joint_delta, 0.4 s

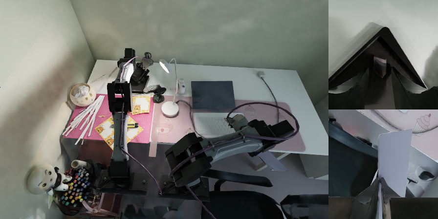R joints -66 74 63 -58 -19 -100, 140 -395 163, 44 -18 -88, 51 -75 41, 3. L joints 5 153 139 -46 23 44, 609 150 21, 50 -34 -80, -67 -73 -11, 32. Camera -163 -49 856, 55 4 -83, 8 -100 1

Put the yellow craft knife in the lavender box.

R500500500500500500497 L499349338592479446501
